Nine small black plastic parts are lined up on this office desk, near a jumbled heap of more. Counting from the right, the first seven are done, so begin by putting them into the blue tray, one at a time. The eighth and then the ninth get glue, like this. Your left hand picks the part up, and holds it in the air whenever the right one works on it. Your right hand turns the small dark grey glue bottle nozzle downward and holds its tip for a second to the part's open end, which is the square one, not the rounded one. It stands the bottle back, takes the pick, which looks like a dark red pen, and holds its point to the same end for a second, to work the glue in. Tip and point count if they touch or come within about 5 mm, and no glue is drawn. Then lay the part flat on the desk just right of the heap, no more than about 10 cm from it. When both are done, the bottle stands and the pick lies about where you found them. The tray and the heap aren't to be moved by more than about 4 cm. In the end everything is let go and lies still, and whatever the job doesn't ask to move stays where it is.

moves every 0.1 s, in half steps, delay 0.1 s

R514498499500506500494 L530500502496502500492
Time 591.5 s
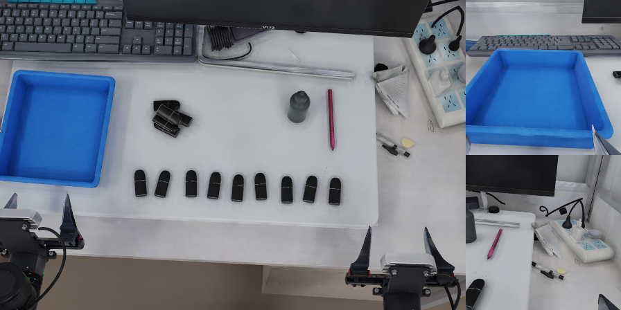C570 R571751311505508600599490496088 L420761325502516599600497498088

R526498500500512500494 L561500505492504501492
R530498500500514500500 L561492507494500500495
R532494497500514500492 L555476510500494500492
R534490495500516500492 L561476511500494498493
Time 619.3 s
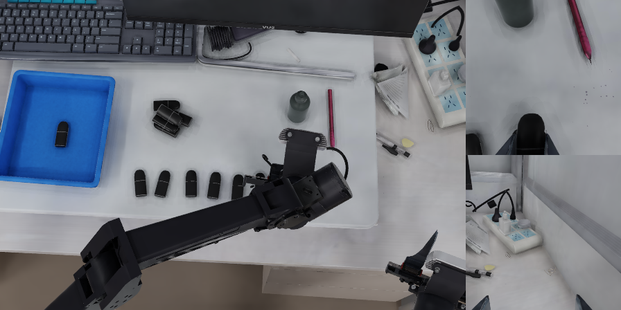C570 R594750307540511591591488461058 L529771337512581558598499480020

L440472521
L440460529506496496490
L440464523504498496490
L442470521
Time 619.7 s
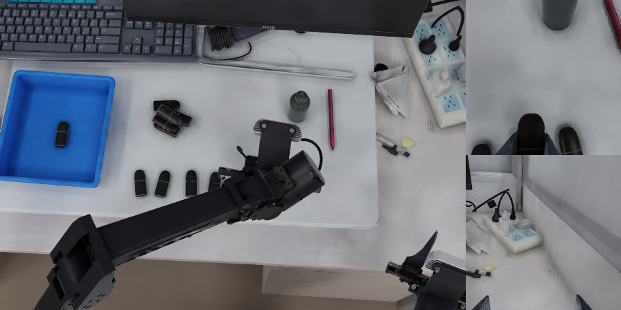C570 R594750307540511591591488461058 L517768341511581558598501481020

L440472525502498496490
L436474523
L438478521502498498490
L438482523
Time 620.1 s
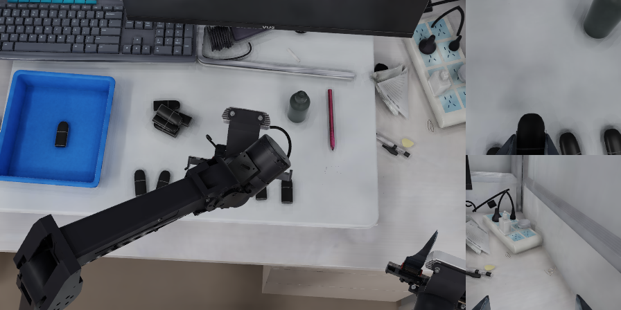C570 R594750307540511591591488461058 L504764344510581558598500483020

L434490526504498498490
L436494525
L436492525
L436492525502498496490
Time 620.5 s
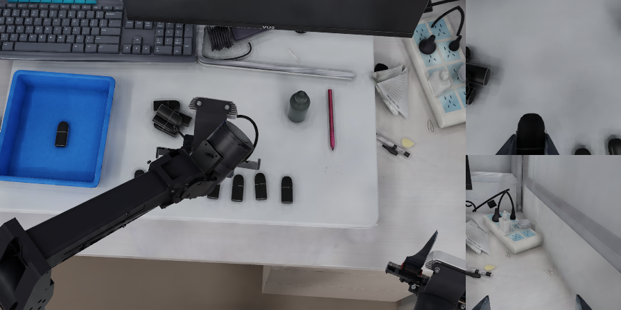C570 R594750307540511591591488461058 L491763348509581558599501484020

L440492525
L438494525
L436496523504500498490
L438494523
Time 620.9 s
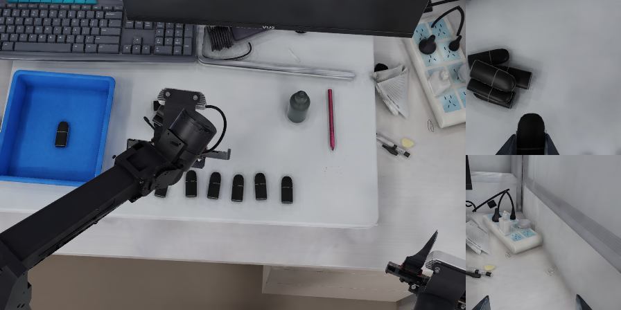C570 R594750307540511591591488461058 L479763352508581558599500486020

L438494525504498500490
L436494525
L438496523
L438494525
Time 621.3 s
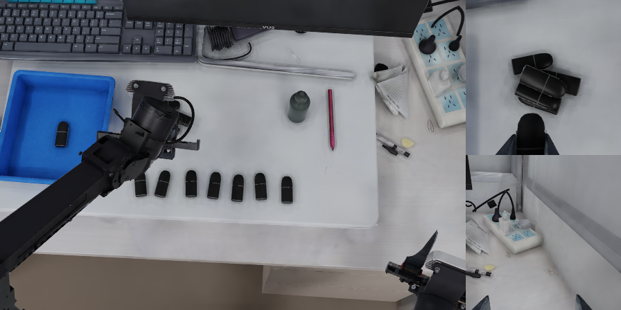C570 R594750307540511591591488461058 L465763356507581558599501488020

L436494525504500498490
L438494525
L438494523504498498490
L436496525
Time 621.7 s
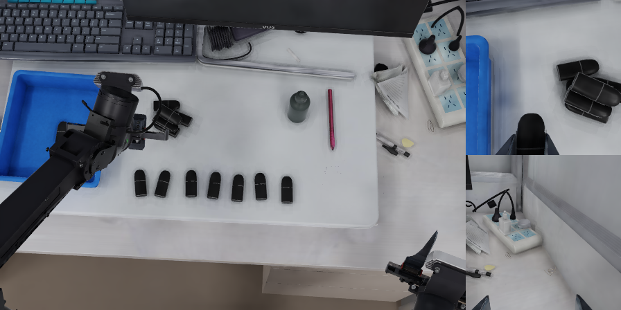C570 R594750307540511591591488461058 L453764360506581558599501489020

L438496525
L438494525504500500490
L436494525
L438494523
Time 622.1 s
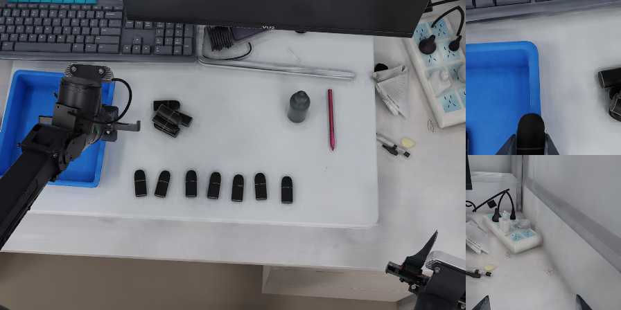C570 R594750307540511591591488461058 L440764363505581558600500490020

L436496525504500498490
L436498527
L438498529504500500490
L456518532504500500504
